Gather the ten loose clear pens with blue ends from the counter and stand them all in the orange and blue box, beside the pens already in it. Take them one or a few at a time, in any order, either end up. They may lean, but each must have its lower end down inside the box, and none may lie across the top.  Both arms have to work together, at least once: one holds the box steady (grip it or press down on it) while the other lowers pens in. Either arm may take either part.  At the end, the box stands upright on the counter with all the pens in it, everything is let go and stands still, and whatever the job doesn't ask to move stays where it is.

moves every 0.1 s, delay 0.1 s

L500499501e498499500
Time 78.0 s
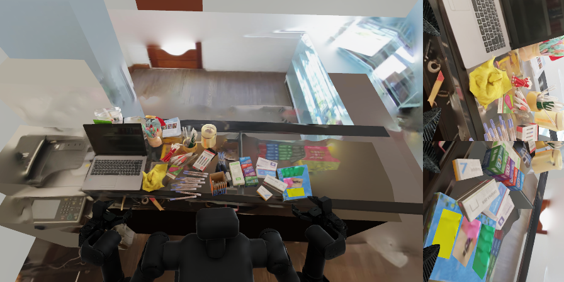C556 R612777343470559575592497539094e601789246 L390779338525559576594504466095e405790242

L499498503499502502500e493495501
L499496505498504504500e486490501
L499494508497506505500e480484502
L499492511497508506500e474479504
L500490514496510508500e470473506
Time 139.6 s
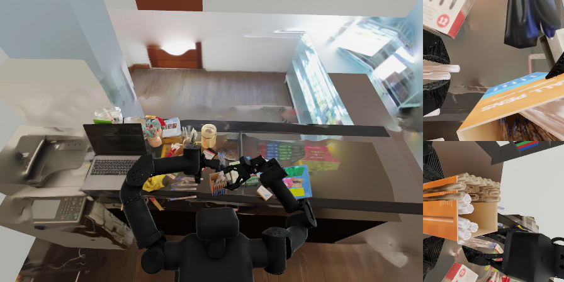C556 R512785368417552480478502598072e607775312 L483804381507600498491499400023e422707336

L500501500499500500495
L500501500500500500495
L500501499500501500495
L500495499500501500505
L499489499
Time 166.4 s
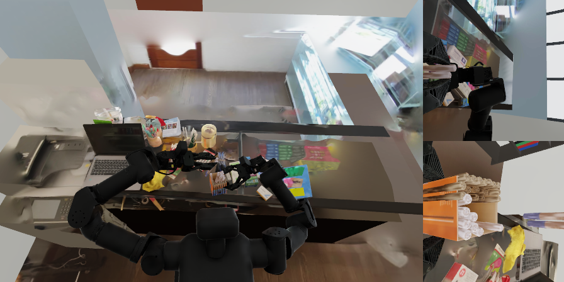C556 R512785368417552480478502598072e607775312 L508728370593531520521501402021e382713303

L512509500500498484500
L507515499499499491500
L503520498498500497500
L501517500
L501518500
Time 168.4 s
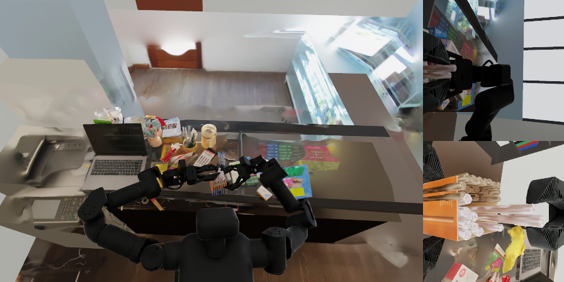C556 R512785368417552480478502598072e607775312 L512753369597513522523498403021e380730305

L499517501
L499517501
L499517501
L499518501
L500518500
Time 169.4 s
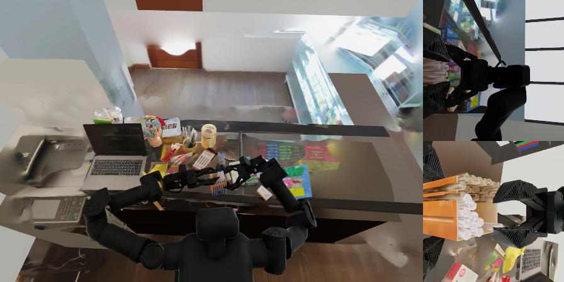C556 R512785368417552480478502598072e607775312 L511763369596513523524498403030e380734306

L500503499
hold
R500500500500500500523 L496496499
R500500500500500500523 L493491499
R503496501500500500520 L491487499
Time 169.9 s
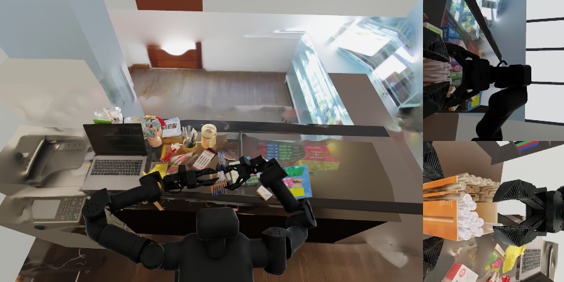C556 R512785368417552480478502598080e607775312 L510763369596514523524497403030e379734305

R507492502500500500509 L491487498
R510488503 L490487498500500500530
R511488504 L490486499500500500530
R511488504 L490485499501500500523
R510488504e508488502 L491486499501500500509
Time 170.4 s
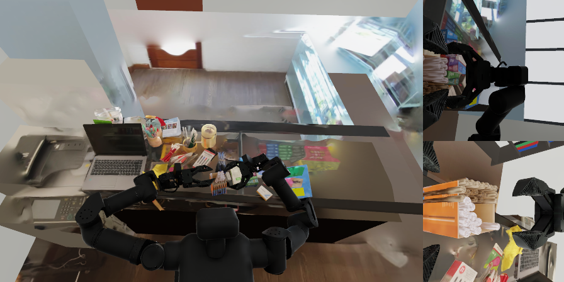C556 R515781368417552480478502597095e609773312 L505758368596514523524497403055e377732299

R510488504e508487502 L491487499
R511489504 L491487498
R510489503 L491486498
R510488504 L491486498
R507492503 L494490499
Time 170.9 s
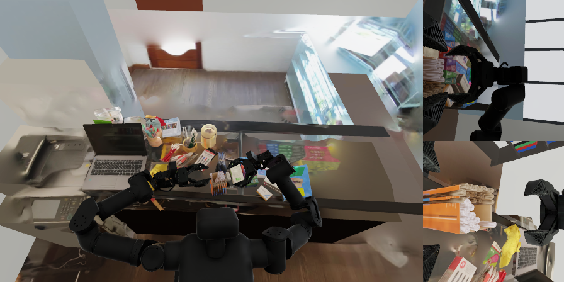C556 R520775369417552480478502597095e611769313 L501753367596514523523497403060e375732294

R503496502 L498495500
L500498500
hold
hold
hold
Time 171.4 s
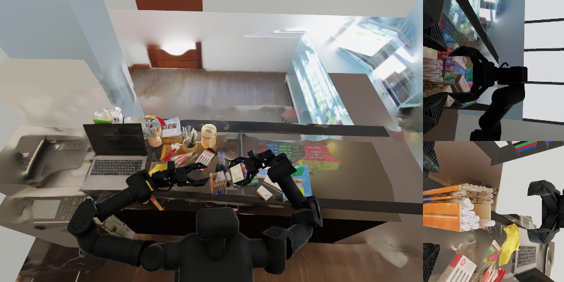C556 R521774370417552480478502598095e612768313 L500751367596514523524497403060e375731293

hold
hold
hold
hold
hold
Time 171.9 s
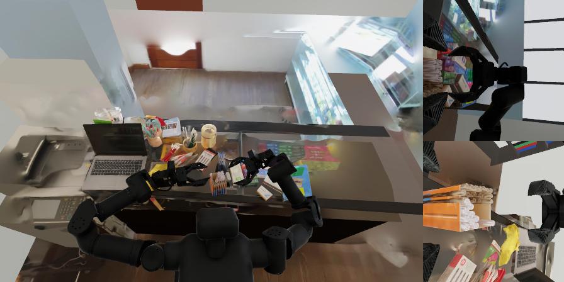C556 R521774370417552480478502598095e612768313 L500751367596514523524498403060e375731293

hold
hold
hold
hold
hold
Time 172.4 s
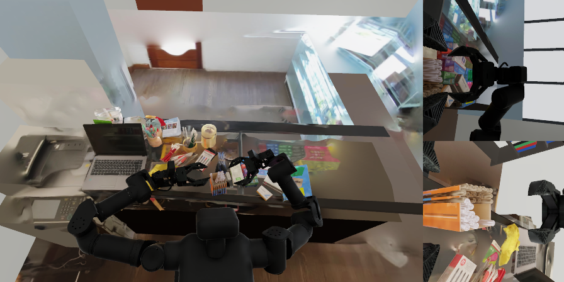C556 R521774370417552480478502598095e612768313 L500751367596514523524498403060e375731293

done
